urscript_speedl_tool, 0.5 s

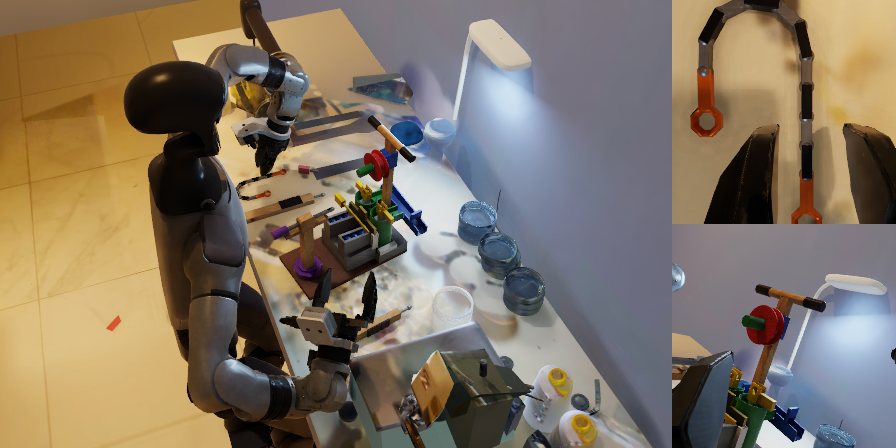R 21 811 614, 20 -40 89, 87 -34 -35, 69. L -163 994 1052, -38 91 -15, -36 1 93, 26. Camera 1028, 0 75 67, 100 0 0

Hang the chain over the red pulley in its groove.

speedl(in_tool([0.000, 0.000, 0.000, 0.00, 0.00, 0.00]), a=5) # right
rq_move(35) # right
speedl(in_tool([0.000, 0.000, 0.021, 0.00, 0.00, 0.00]), a=5) # left
rq_move(176) # left
